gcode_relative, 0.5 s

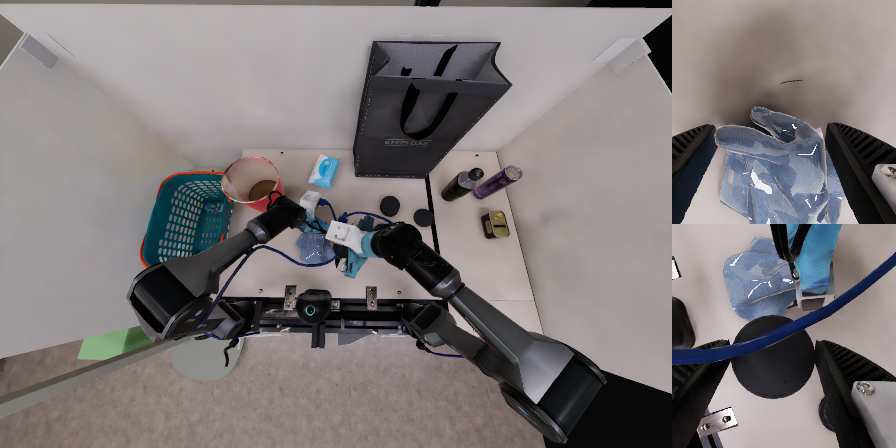R 205 -51 132, 12 37 -92, 94 -34 -1, 73. L 289 52 31, 11 -16 -98, -30 -95 13, 93. Camera 110 -25 690, 28 0 -96, 1 -100 0

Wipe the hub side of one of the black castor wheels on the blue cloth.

T1 G91 G1 X-1.7 Y2.6 Z-2.2 A0.0 B0.0 C0.5 S55.0
T2 G91 G1 X1.1 Y0.2 Z42.4 A-1.3 B-0.3 C-1.7 S53.4
